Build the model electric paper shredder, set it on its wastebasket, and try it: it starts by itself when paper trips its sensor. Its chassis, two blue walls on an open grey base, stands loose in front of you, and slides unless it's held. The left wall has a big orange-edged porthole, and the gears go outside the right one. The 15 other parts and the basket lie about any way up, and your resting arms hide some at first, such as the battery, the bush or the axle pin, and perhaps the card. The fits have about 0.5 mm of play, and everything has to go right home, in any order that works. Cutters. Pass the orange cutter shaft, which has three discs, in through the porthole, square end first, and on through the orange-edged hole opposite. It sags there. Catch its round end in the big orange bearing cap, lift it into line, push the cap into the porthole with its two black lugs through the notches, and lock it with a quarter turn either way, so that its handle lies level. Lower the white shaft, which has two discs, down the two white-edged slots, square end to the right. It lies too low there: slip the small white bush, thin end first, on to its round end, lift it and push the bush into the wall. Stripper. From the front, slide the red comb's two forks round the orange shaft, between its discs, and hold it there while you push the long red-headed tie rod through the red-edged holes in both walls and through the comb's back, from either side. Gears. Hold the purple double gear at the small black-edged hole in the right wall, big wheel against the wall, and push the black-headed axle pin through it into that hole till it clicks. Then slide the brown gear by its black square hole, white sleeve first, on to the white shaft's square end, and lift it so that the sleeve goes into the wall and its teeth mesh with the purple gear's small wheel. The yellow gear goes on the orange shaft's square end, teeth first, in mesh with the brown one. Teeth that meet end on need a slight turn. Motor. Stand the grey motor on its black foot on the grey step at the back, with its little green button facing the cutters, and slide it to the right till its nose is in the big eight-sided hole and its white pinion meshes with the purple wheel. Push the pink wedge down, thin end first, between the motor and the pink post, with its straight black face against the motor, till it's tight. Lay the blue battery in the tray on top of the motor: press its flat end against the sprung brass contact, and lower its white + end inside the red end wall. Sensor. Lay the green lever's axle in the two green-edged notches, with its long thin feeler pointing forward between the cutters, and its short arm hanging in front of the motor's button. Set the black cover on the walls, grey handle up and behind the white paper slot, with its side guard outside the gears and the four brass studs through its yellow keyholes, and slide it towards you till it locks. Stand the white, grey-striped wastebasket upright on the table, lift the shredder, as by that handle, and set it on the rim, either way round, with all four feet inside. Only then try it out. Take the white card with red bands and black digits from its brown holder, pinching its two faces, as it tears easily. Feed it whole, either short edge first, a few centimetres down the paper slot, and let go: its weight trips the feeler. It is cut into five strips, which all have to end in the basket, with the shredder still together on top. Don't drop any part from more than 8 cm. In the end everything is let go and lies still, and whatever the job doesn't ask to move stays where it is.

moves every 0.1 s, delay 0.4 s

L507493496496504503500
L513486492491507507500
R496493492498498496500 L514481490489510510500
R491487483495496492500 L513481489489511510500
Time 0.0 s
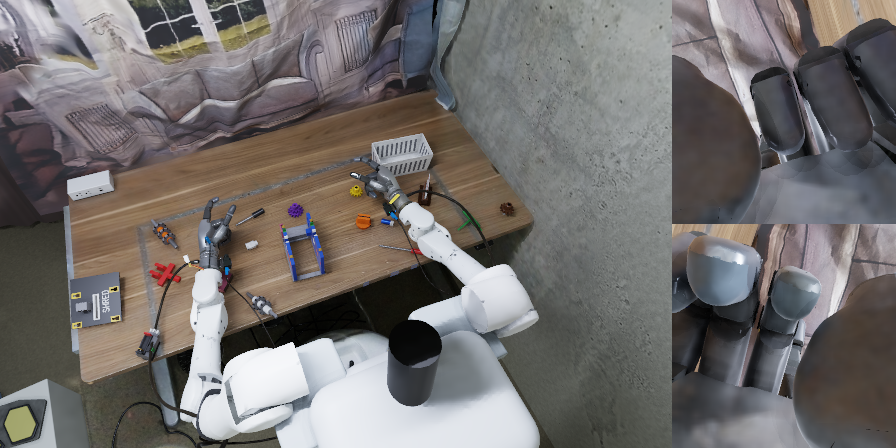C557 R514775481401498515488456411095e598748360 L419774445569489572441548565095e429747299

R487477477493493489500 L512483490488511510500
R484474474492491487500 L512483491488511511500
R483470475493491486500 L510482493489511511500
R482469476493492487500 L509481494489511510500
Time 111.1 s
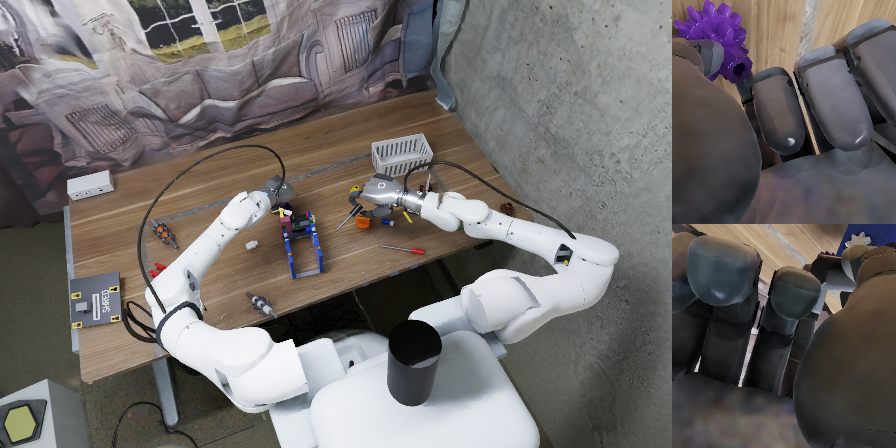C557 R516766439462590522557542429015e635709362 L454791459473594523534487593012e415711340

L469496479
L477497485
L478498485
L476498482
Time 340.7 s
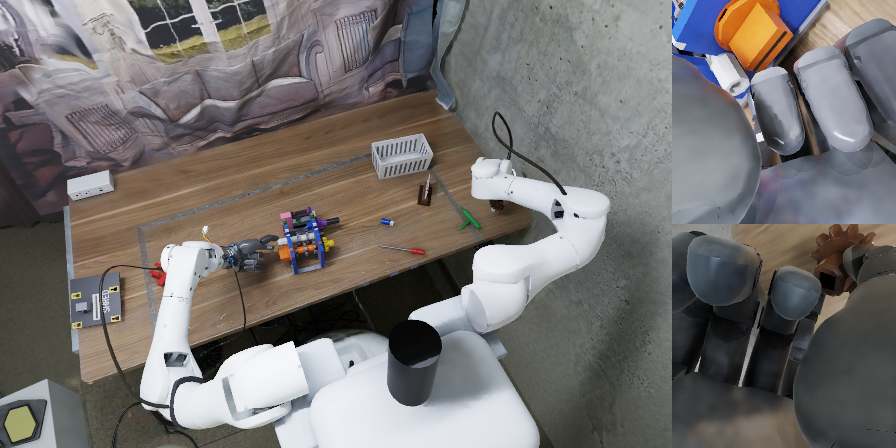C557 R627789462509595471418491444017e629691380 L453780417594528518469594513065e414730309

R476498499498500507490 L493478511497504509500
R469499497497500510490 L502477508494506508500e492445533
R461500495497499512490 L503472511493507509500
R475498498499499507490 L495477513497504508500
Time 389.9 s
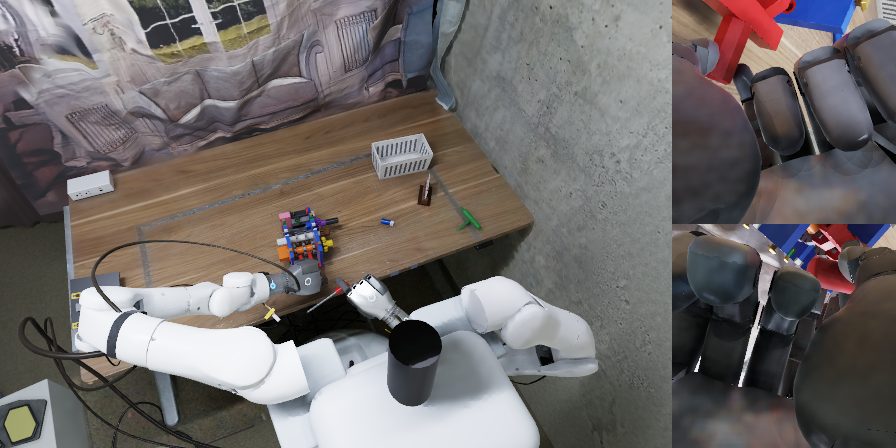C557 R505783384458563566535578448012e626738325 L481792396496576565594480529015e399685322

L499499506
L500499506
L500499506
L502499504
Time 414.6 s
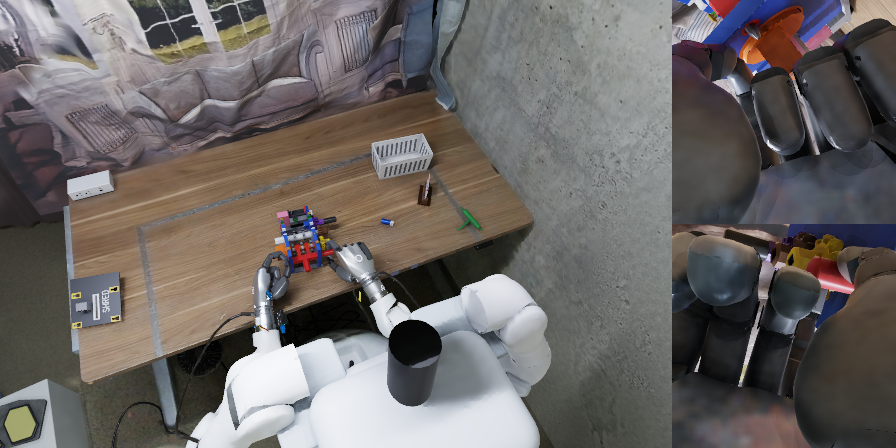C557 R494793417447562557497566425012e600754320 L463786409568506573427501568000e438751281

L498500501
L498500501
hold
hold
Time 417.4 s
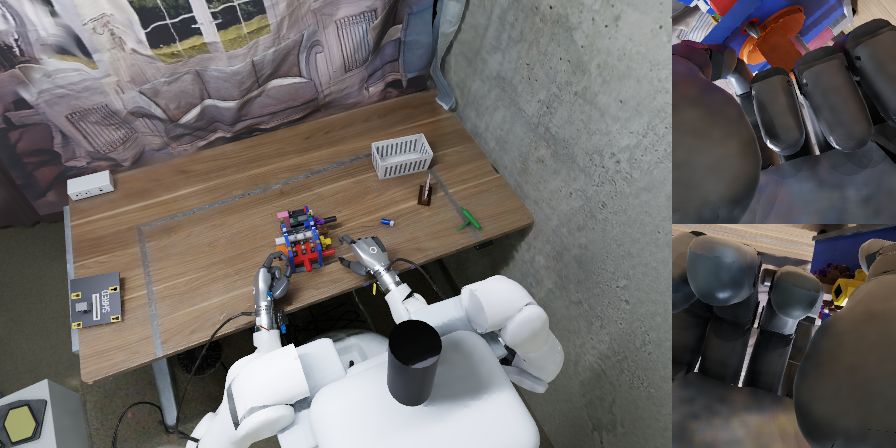C557 R506797424445571544495550414031e610750322 L464786409569506572428501569000e438751281

R522493535492504504500
R522490534493504504500
R522489534493504504500
R515492522496503502500
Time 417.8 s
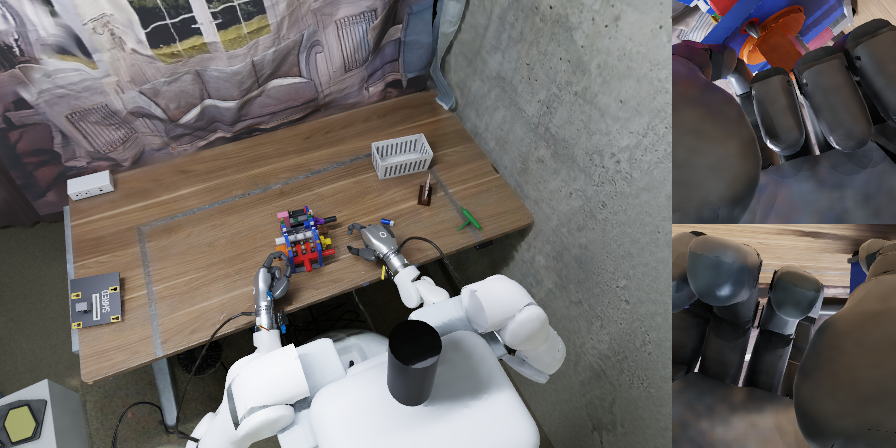C557 R513798435442574534491536407031e612748327 L464786409569506572428501569000e438751281

R514490521497503503500
R516489524494504505500
R521484532494506505500
R514487522497504503500
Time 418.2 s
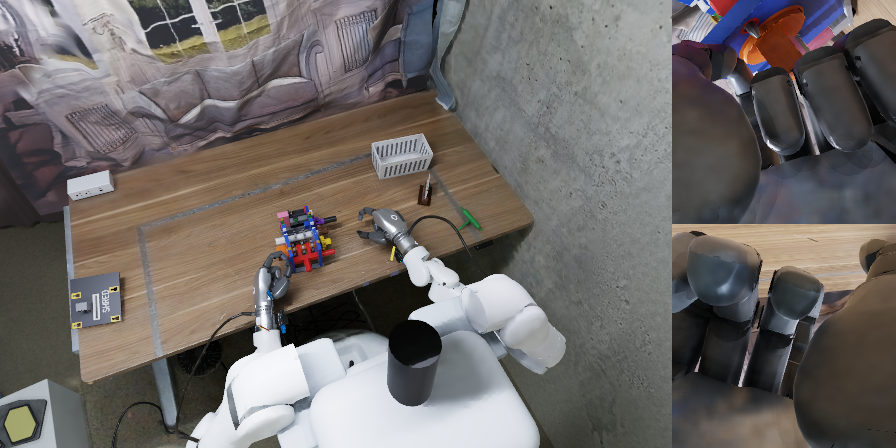C557 R521794446440574531484527405031e614748331 L464786409569506572428501569000e438751281

R513486520498504504500
R515484523496504505500
R520480530496506506500
R514485521498504504500
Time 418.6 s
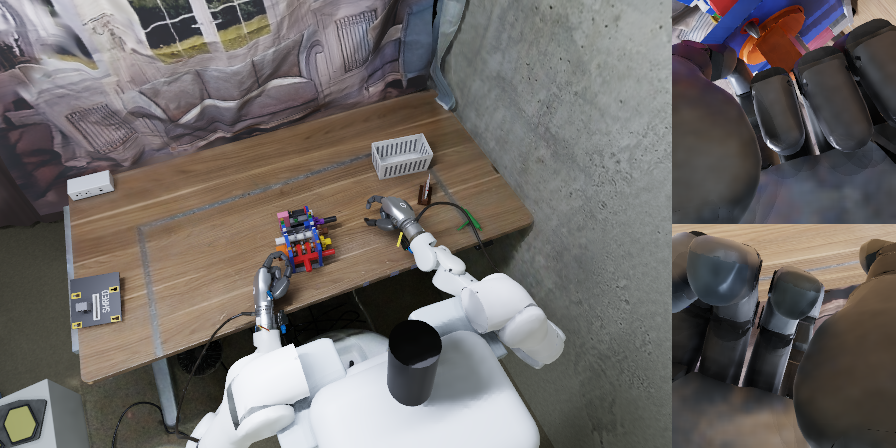C557 R527790455437572529477518404031e614747334 L464786409569506572428501569000e438751281

R517481524497506506500
R522475532494508509500
R530466540494512510500
R531464539495513511500
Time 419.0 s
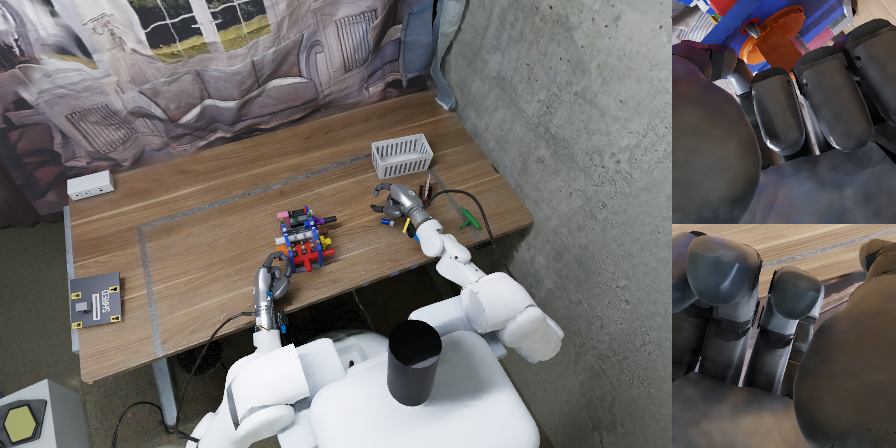C557 R532785463434569529471512405031e613748337 L464786409569506572428501569000e438751281

R531482522494515508500
R533498509493517504500
R530512494494515500500
R527517487496512496500
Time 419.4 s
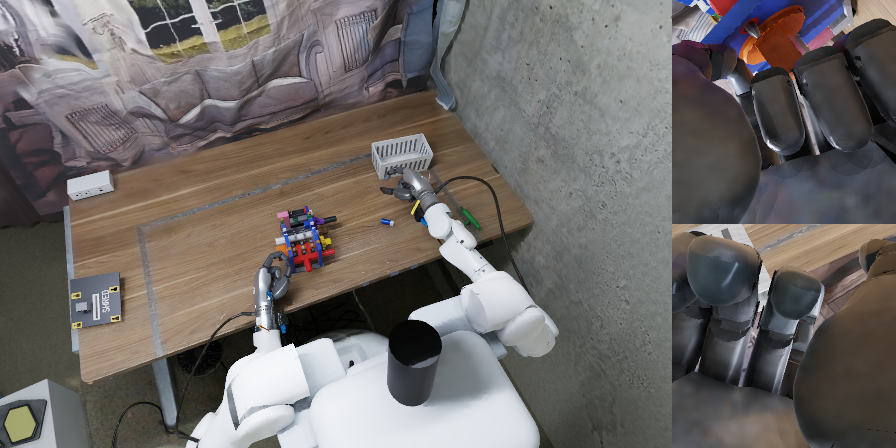C557 R542775476429562532457497410031e611749340 L464786409569506572428501569000e438751281

R527521484497510494500e503500483
R527520483497510494500e504499483
R529518482498510494500
R529516482498509494500
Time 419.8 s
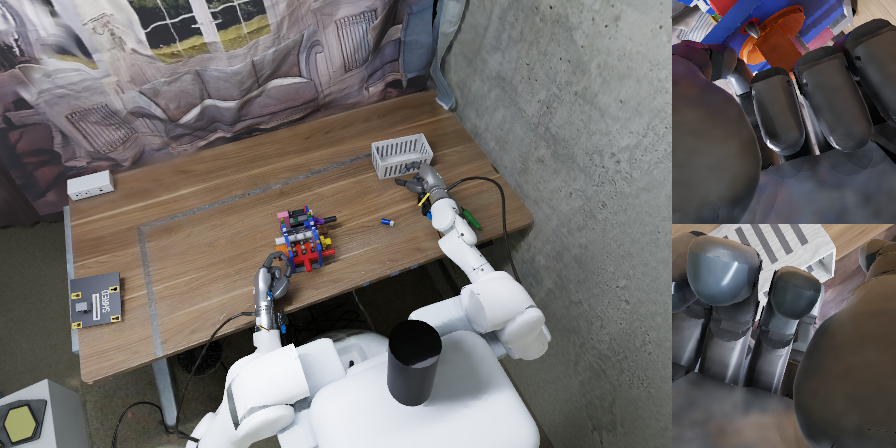C557 R554777476436565542439491421031e608750337 L464786409569506572428501569000e438751281

R518512488498505496500
R520509489499506496500
R527508487500508495500
R532512482499509494500
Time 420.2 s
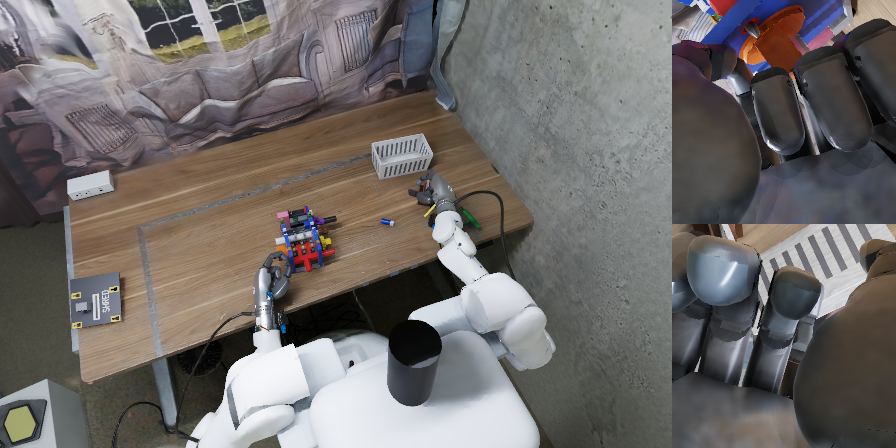C557 R566784470448571548429495430031e609750331 L464786409569506572428501569000e438751281

R520508488498506496500
R520506488499506496500
R526505486500507495500
R533509482499509494500
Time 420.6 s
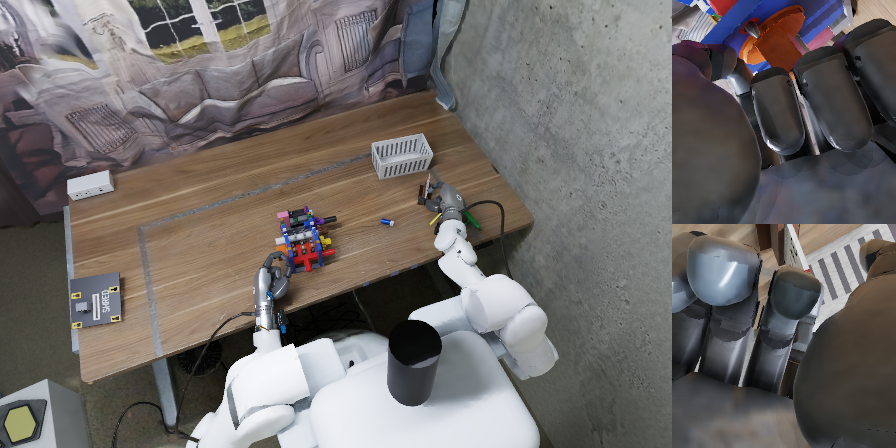C557 R576787465458574552422499438031e609750326 L464786409569506572428501569000e438751281

R522506488499506496500
R521504488499506496500
R527503485499507495500
R533505480499509494500
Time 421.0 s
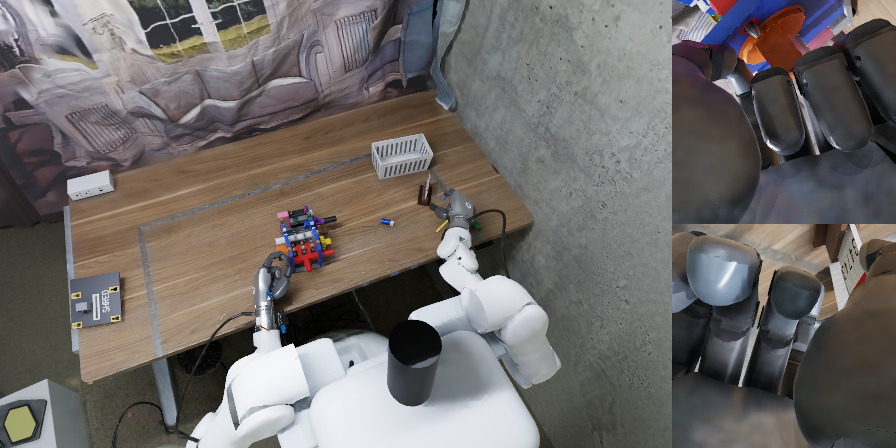C557 R586790460468577555416504445031e609750322 L464786409569506572428501569000e438751281

R521503487499506496500
R520503486499505496500
R526501484500507495500
R531503480499508495500
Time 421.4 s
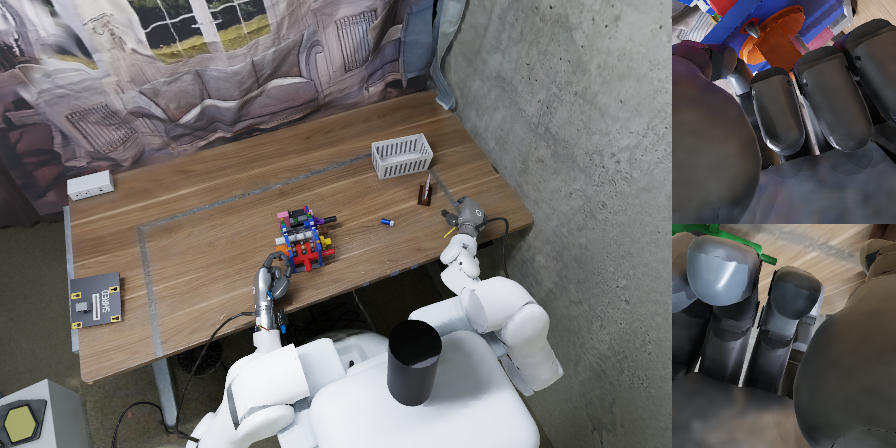C557 R596791455479580557412510454031e609750318 L464786409569506572428501569000e438751281

R520503486499506497500
R517501489500505497500
R516500489500504497500
R516501488499504497500
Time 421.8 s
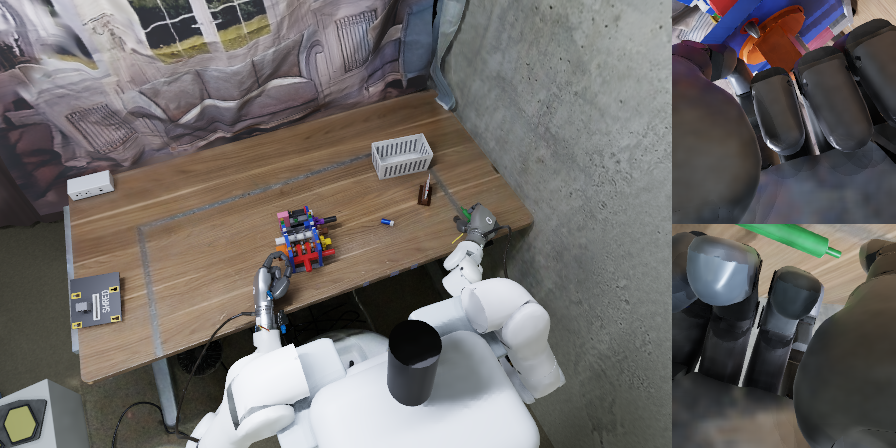C557 R605792449489581557409515461031e608749314 L464786409569506572428501569000e438751281

R513500491500504497500
R510500493500503498500
R508501494
R508501494499502498500
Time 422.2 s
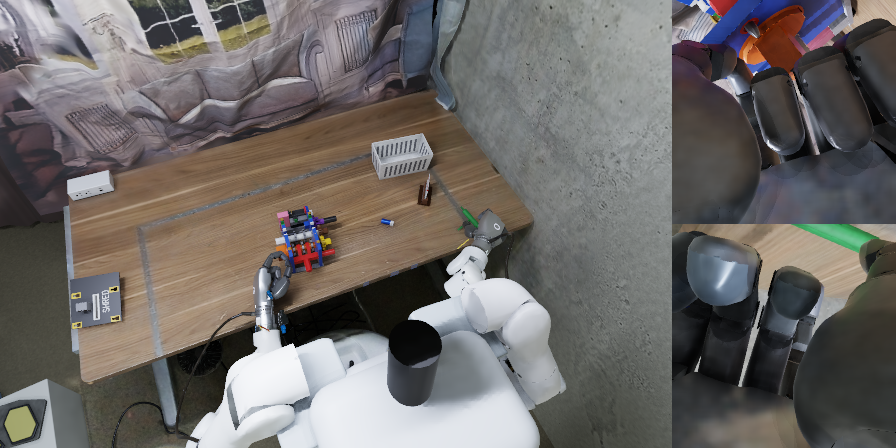C557 R611792445495582558408518466031e608749311 L464786409569506572428501569000e438751281

R507501494
R506501495500502499500
R507501495500502499500
R505500497
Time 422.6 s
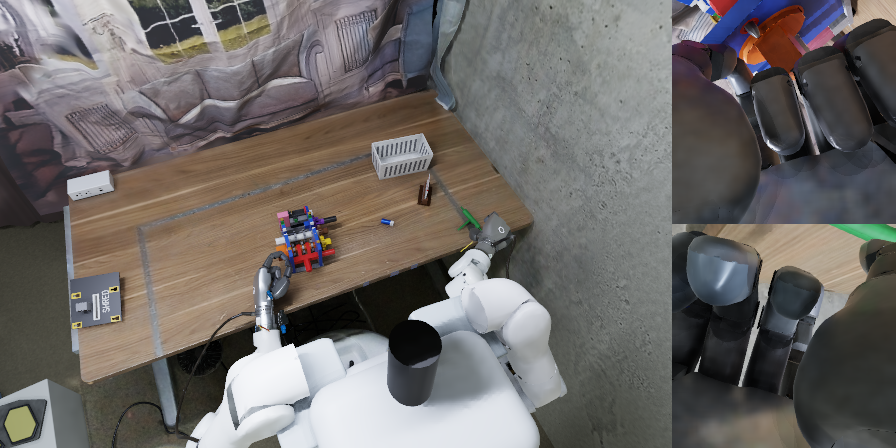C557 R614792443499582558407521469031e607749309 L464786409569506572428501569000e438751281

R503500498
hold
hold
hold
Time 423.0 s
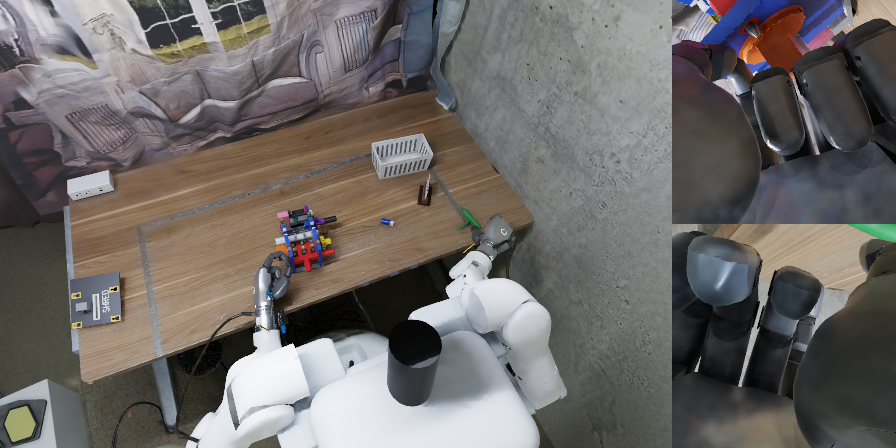C557 R616792441501582558407522471031e607748308 L464786409569506572428501569000e438751281

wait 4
R498506502502495502500
R497511504503490504500
R500515502502489503500
R503512502501491502500
R501510502501493502500
R501508502501494502500
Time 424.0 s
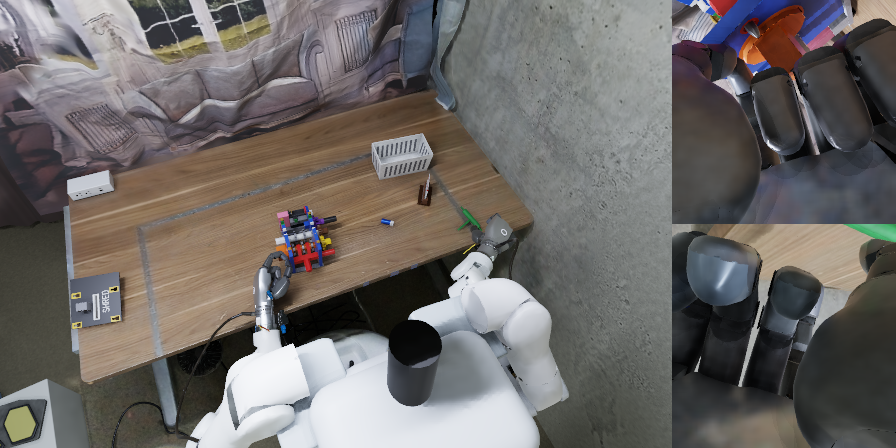C557 R615794442495580560408520465031e609747306 L464786409569506572428501569000e438751281

R500508502501494502500
R500508502501494502500
R500508502500494501500
R500505501500496501500
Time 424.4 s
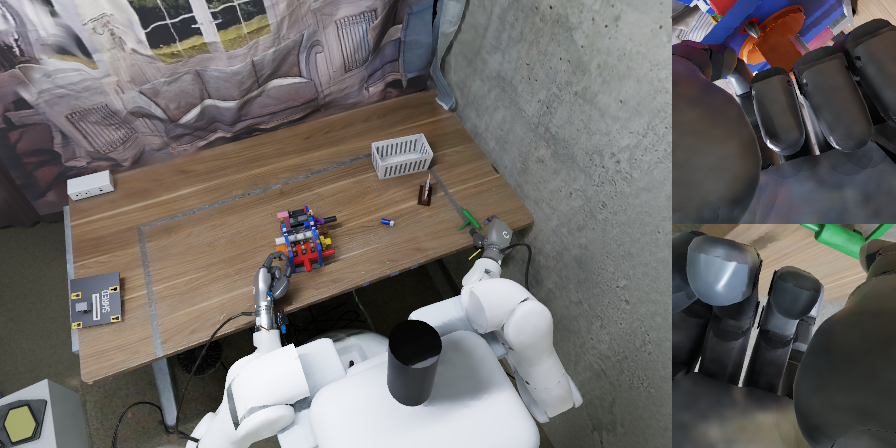C557 R615798443486578560412518456031e612744304 L464786409569506572428501569000e438751281

R501502500
hold
hold
hold
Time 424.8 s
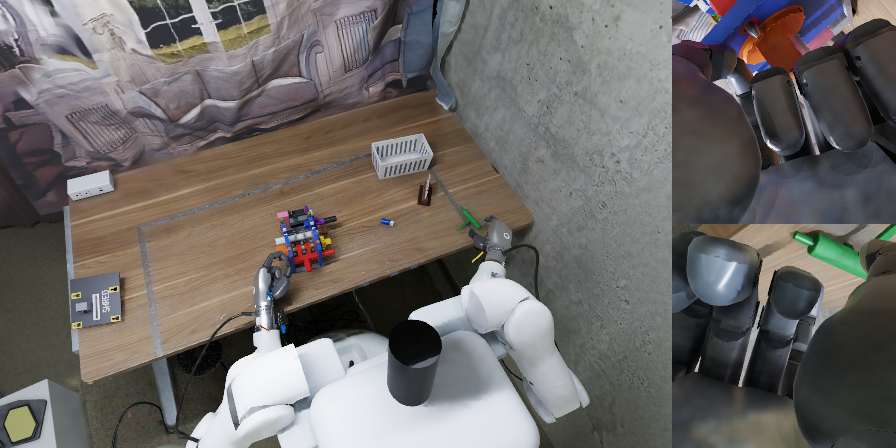C557 R615800444480577560415517450031e615742303 L464786409569506572428501569000e438751281

hold
R502504508497503498500
R504506514495506497500
R501502514497505498500
R498503512499503499500
R499507510498503499500
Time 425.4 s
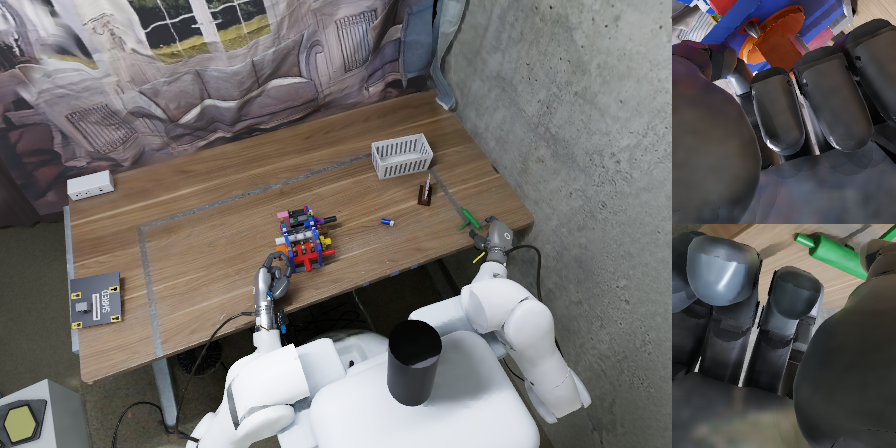C557 R616801444482579559414517451031e615743305 L464786409569506572428501569000e438751281

R499507509498502499500
R498504508499501500500
R499505506
R499506505
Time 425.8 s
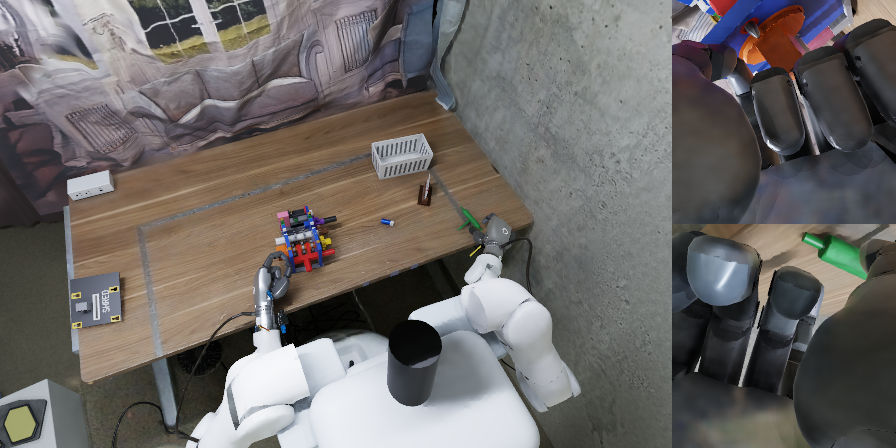C557 R617803449487581557412517456032e613746310 L464786409569506572428501569000e438751281

R498507505
R497505505
R498503503
R498500502
